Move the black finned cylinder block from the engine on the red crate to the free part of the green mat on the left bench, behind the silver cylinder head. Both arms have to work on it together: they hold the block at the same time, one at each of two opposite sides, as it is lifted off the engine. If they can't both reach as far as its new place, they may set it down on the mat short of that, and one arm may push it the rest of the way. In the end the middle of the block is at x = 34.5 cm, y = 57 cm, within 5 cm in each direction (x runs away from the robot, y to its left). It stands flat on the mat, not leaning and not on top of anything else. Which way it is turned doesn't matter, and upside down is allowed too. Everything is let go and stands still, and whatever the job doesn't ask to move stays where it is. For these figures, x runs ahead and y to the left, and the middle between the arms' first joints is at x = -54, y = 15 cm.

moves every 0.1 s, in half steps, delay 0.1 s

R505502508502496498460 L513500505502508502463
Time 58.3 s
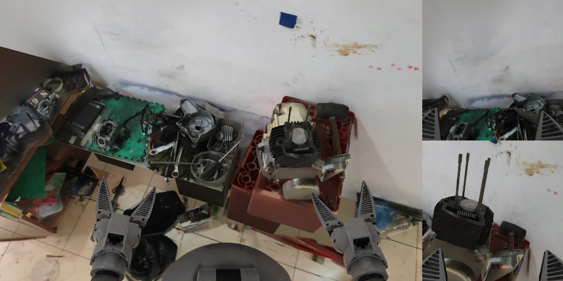C562 R583708326500537593594469512118e634703193 L444703328500535594596527490119e395703192

R509504513501490494460 L523502508504516504463
R514500515503488494460 L525498510506518503482
R513498513503490494460 L521496508508516503500e504542502
R513498513503490494460e507550531 L521496508508516503500e503544506
R512500515503490494460e508556537 L525500508506518503500
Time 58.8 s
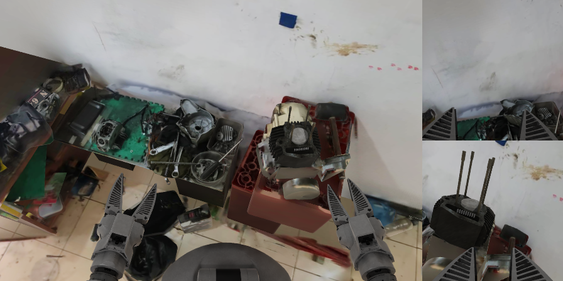C562 R586710329493536593591464520027e635712196 L451704330514531594592530477080e395712194

R510494517505488493473 L527496509506520503500
R510496515504490496494 L521494510506516503500
R511496513504490496500 L521494508506516503500
R511498513503488494500 L525496510506518503500
R514498515503488494500 L525494510508518503500
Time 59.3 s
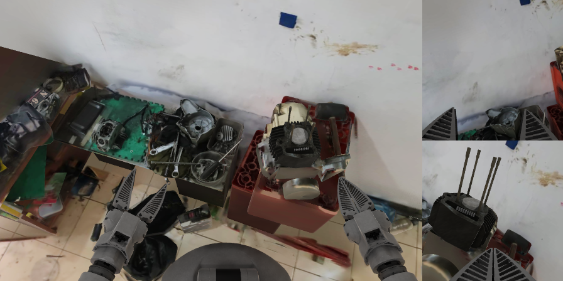C562 R588711333486534593586458529000e635724202 L459705333529528592586535463080e395723199

R511498513504490496500e490530497 L521494508508516501500e507542513
R509498513504490498500e487522487 L523494508508516501500e509534507
R507502513502490498500 L529502507504518502500
R509502513502490496500 L529500507506520503500
R509500513504488496500 L527496507506518503500
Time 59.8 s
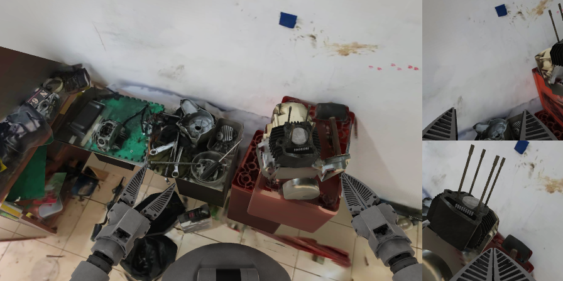C562 R591711337478533592581454536000e633731203 L465705336543524587578539451080e395732204

R507500513504488496500 L527496507506516501500e505506493
R507500513504490496500 L527498509508516503500e504496483
R507502513502488496500 L531510507504518504500
R507504513502488496500 L531506507504518504500
R505504510502494498500 L517500504504512502500
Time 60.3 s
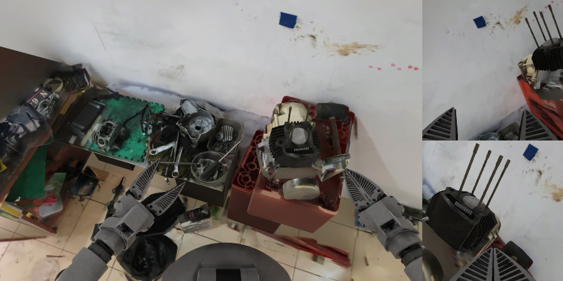C562 R594712341470532590575449543000e631734202 L472705338555521581568545442080e396735206

R503504508502494498500 L517500504504510502500
R505506510502490496500 L523502508504514504500
R507506511502490496500 L527502509506516503500
R505506514502490496500 L527502509506516503500e489480507
R503504510500492496500 L521502506504512504500e488478503
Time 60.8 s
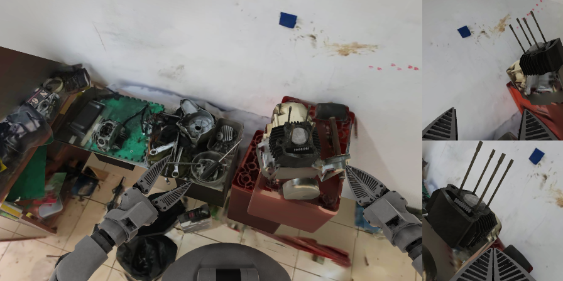C562 R595713344465531588570446547000e631734202 L478705340564518575560550437080e394734209

R503504510500492496500 L521506506505510506500
R503506512502490496500 L525506508507512505500
R501506512502490496500 L529506507507514505500
R503506512501490494500 L527504509507514505500
R501506512501490494500 L523502508507512505500
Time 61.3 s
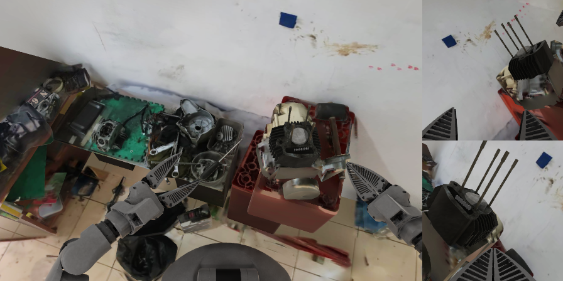C562 R596713346460532586564442551000e632733204 L485707342571518569550555434080e392731213

R501506512502490496500 L523502508509512505500
R501508510502490496500 L527502509511512507500
R501506512501492494500 L527502509511512507500e486474523
R501506512503492494500 L527502509509512507500e486472525
R501508512501490494500 L525506512509510507500
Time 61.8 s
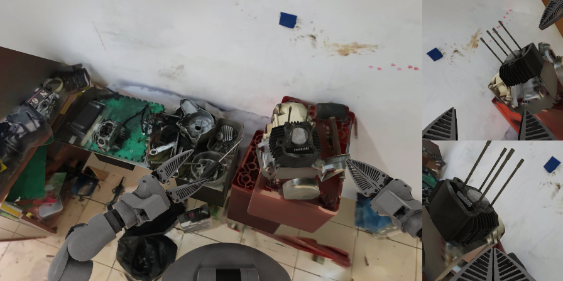C562 R597714350455532583557438555000e634732207 L492708344577517562540563433080e389727219

R501508510501490494500 L525504512511508507500
R499506512503492494500 L525502510511510507500
R499506512503492494500 L525502510511510507500
R499506512503492494500 L525502512511510507500
R499504512503492494500 L527500511511508507500
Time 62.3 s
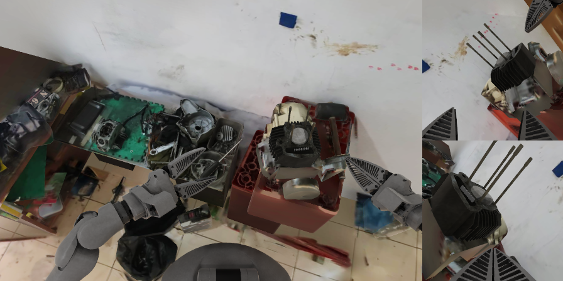C562 R597716353451533581550434557000e635731210 L499710346581517556530570436080e387722226

R499502506502494496500 L515498509507504505500
R497504508502494496500 L515500507509506505500
R497506510504492496500 L521504510511508507500
R497506512503492494500 L525502512511508507500
R497504512503492494500e507488511 L527502511511508507500
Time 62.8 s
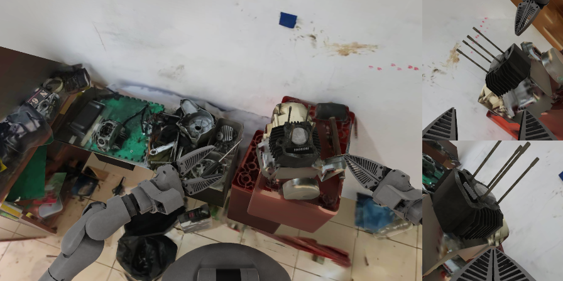C562 R597717355448533578544431558000e636730213 L505711348583517553523576440080e386717233

R497506512503492494500 L527502511513508507500
R499510508501496494500 L517498508509504505500
R497508508503496494500 L515498509509504505500
R495508511503494494500 L521504510511506507500e501492532
R495508513503494494500 L525504512513508509500e502492538
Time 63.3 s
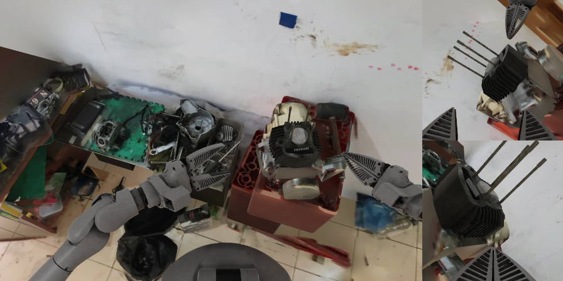C562 R597718358445534577537427558000e637729215 L511714350585517549515582444080e385712240

R495506513505494493500 L525492512515508509500
R495506513505494491500 L525490512515508507500
R497502508503496494500 L517496508511504505500e503498526
R495502509504496496500 L515498509511504507500e503510526
R495506511505496493500 L521492510511506505500
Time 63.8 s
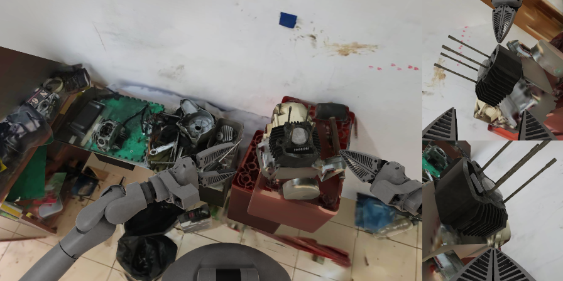C562 R596720360444534575531424557000e638728218 L517716351587518546508587451080e386709249

R493506513505496491500 L523490512515506507500
R491506511505496493500 L524490516517506508500e504514540
R493506511505494493500 L525490514515508509500e506548544
R495504509505496493500 L517476512512504503500
R495504511505498493500 L515480513512504503500
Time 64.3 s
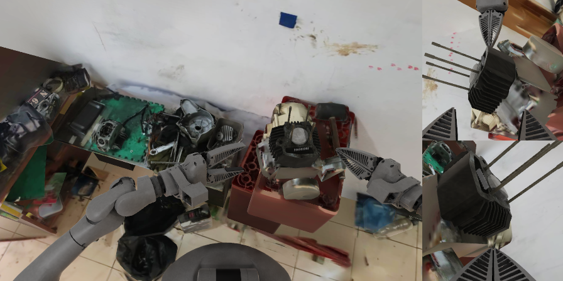C562 R595721363444535575524420555000e639728220 L523716354589519542499591459080e387713258

R491506511505496493500 L523500512511506505500e514550537
R489506511505496493500 L525494512513506505500e518554540
R491506511505496493500 L527492511512506503500
R491506511505496491500 L527498511513508505500
R493504509505496493500 L519494508509506505500
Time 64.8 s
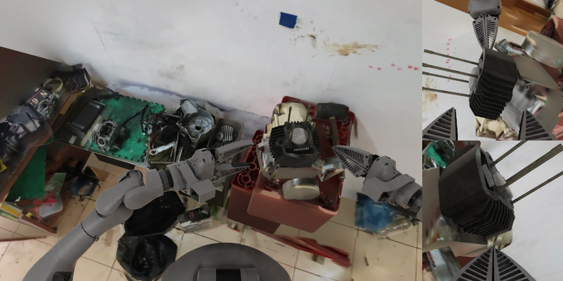C562 R593723365444535575517416552000e639727222 L529718356590521539492594468080e391721266

R491504507506496495500 L519492508509504505500
R491506509505498493500 L523500510511506505500
R491506511505498493500 L525500512511506505500
R489506509505496493500 L523498510511506505500
R491504507505496493500 L521496508511506505500
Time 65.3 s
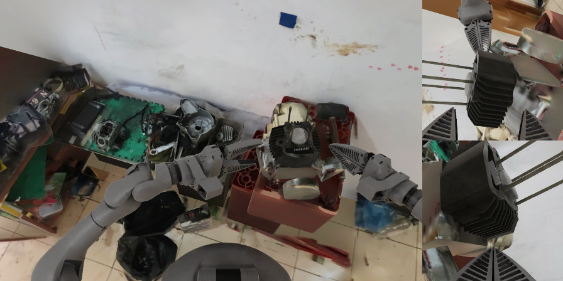C562 R591725368444534575512413548000e639727223 L535719358591522536486596476080e394724273

R493504507503498494500 L519498508509506505500
R495504507504498496500 L515498507506504503500
R495504507 L513498505506504503500
R494504505504498496500 L513502505506504503500
R494504505504498496500 L513500507504504504500
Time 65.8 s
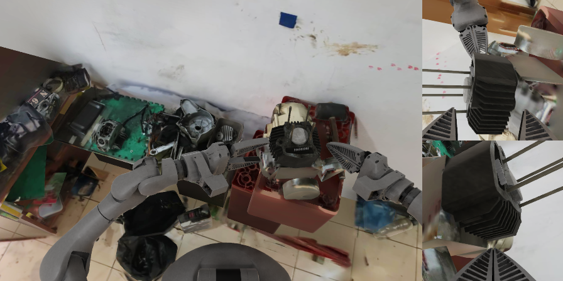C562 R590726369444534576508412546000e639727224 L539720359591523534482597483080e397725279

R492502505 L511502505504504504500
R492502505502498496500 L511500505506502501500
R496504504 L510500503504502502500
R496502504504498498500 L510500503
R496502504 L507500505504502502500
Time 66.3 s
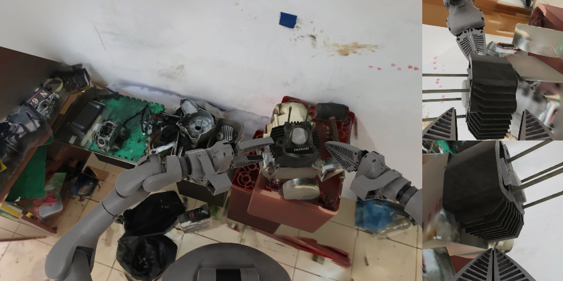C562 R589726370444534576505411544000e640726225 L541720360591524533480597486080e399725282

R496502502 L506502503504502504500
R496502502502498496500 L506502503
R496502502 L508500503502502502500
R496502504e497512506 L506502503502504502500
R496504504502500498500e497514506 L506502503504504502500
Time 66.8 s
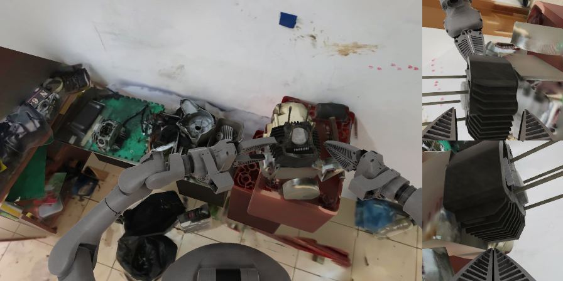C562 R588728371444535575503410544000e640726226 L543721360592525531478597489080e401726284

R498496504 L506502503
R498500504502500498500 L508500503502502502500
R500502504 L508500503504502504500
R498502504502498498500 L506500503
L504500502
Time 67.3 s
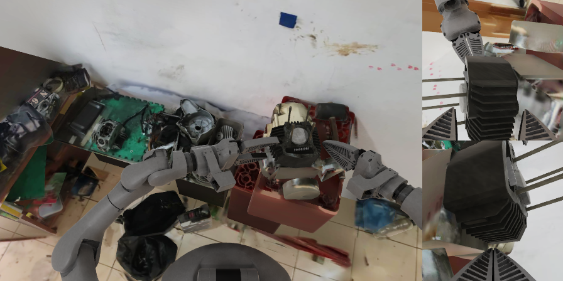C562 R587727371444535575501410543000e639728227 L545721361592526531476597492080e402726286

hold
hold
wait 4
R498500500 L504504502
R494500501 L511508505
R494502501 L513506505
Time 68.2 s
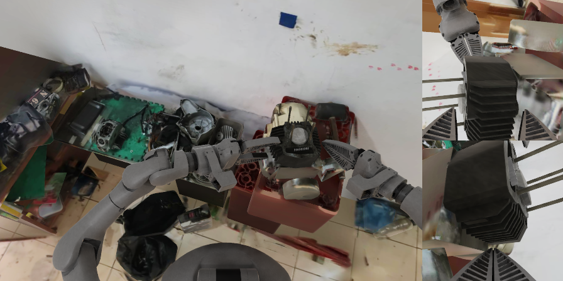C562 R587727372444534575501409542000e639727227 L546723362592526530475597492080e403726287

R496502502 L508500503
R496502502 L506500503
R496502502 L507500505
R496502500 L509500507
R496502500 L509500507
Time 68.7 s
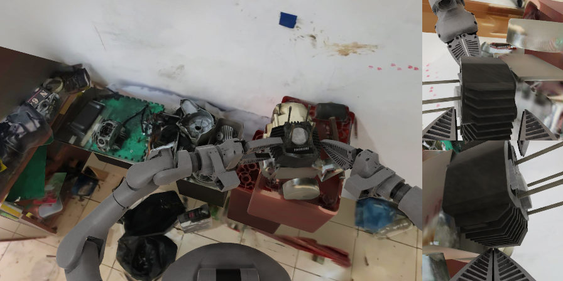C562 R585727372444534575501409542000e639728228 L548724362592526530475596492080e404727288

L507500505
R498502502e496512504 L506498503
R496502502e496514504 L507498505
R498494502 L507498505
R498500502 L507500505
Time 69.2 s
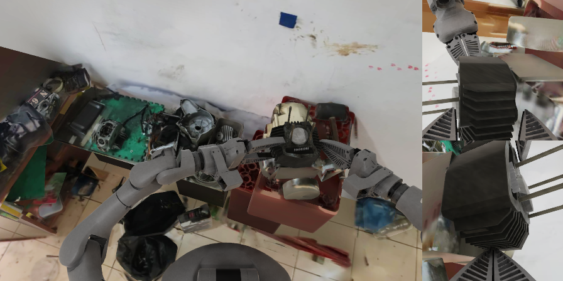C562 R584727372444534575501409542000e639729228 L550724363592526530475596492080e406727290

L506498503
R498502500 L506498503
R496500500 L506498503
L504498504
R494500499 L503498506
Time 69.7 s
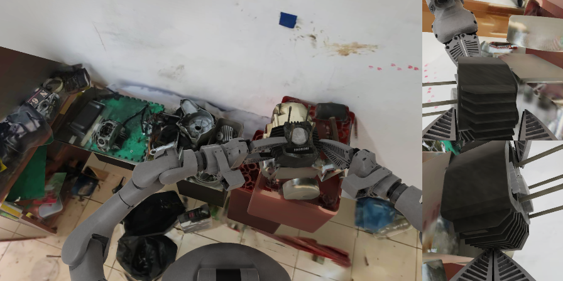C562 R584728372444534575501409542000e639729228 L551725363592526530475596492080e407728291

R494500497 L505500506
R494500497 L502498504500500500460
R494500497e496512502 L502498502500500500460
R494500497e496512502 L500498500500498500460
R494498497 L500498500500500500460
